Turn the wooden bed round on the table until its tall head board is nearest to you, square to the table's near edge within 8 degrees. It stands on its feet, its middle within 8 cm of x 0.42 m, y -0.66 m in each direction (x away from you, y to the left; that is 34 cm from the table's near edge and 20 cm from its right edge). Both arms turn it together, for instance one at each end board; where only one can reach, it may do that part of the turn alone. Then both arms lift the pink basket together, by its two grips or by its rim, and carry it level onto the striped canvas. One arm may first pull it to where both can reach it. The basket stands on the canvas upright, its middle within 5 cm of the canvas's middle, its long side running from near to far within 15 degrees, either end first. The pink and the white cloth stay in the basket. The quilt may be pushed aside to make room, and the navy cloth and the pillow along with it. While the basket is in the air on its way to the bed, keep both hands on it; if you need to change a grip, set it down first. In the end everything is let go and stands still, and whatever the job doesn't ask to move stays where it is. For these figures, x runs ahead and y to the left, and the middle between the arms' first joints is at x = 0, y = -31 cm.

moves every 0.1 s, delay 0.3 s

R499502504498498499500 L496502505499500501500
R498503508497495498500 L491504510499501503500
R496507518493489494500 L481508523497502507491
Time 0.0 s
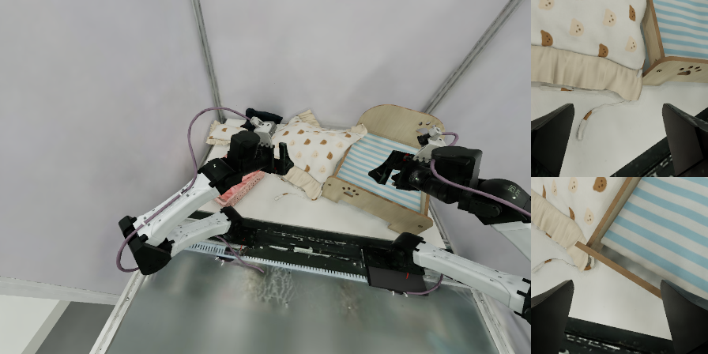C552 R598616347488547587597524500084 L516617363568531567573466441085

R491509526489483491500 L473511531496505511492
R485510537486474487500 L464512541494509515485
R479506545486467486500 L461509546494515516490
R478505550487463484500 L460508549495518517484
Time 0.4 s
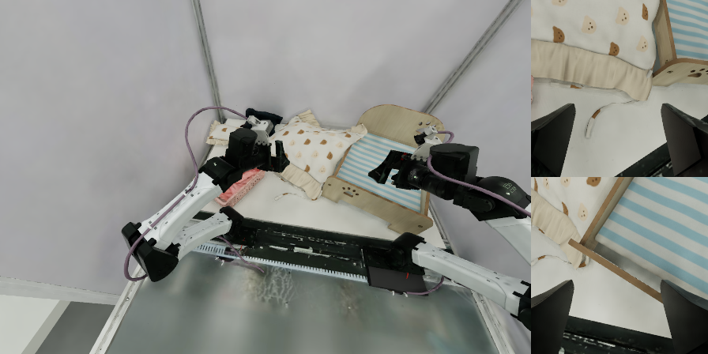C552 R600619349489554584598520500084 L511621369563536569577466446079

R479507550487462482500 L459510550495520518490
R481508550488463479500 L458512549495520518484
R484510548488464477500 L454510551496518519490
R488509548490466474500 L452510552496515519485
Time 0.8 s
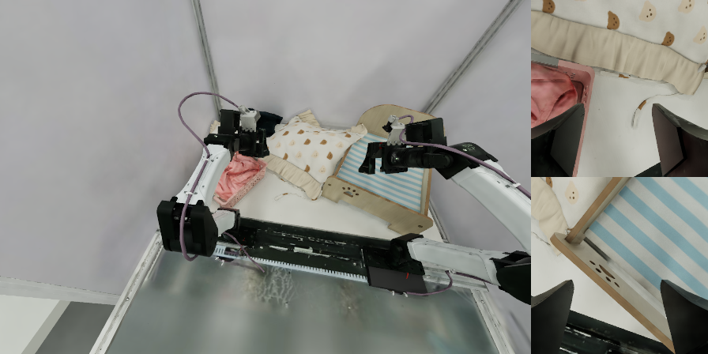C552 R597626364481573566598507520084 L495628387555556562583472451062

R489511548491466472500 L451513552495513520491
R489514546492468470500 L454520545494511519488
R492516545493470468500 L454525539493509519494
R495518541496474470500 L460532527493507517494
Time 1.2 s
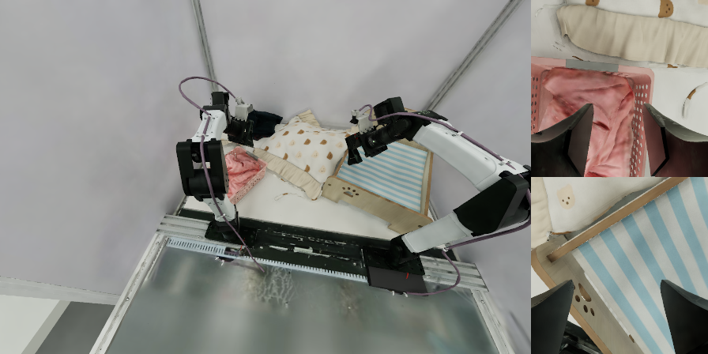C552 R592632382481586547587492549084 L481634407551571549581481445044

R496518537497478473500 L465536521494505515500
R498517527499484479500 L472534513496504512500
R497513523500488484500 L477530511497503510500
R497508514501493490500 L481519511500502508500
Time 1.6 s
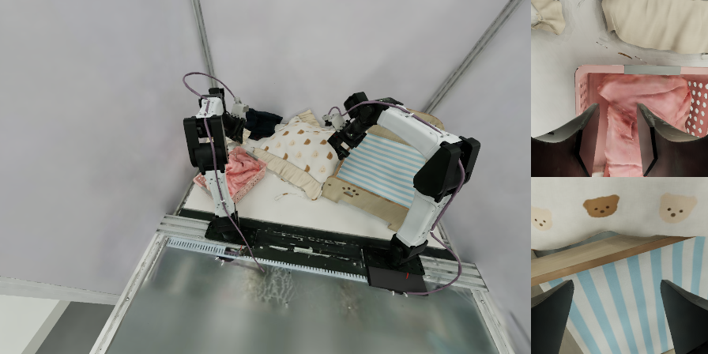C552 R587640398493593537565476572084 L469645421542582539579488440035

R496502511502495494500 L484511512502502506500
R496497506503497497500 L488503510504502505500
R496494505503498498500 L491498509504502503500
R495494505503498499500 L493495507504501502500
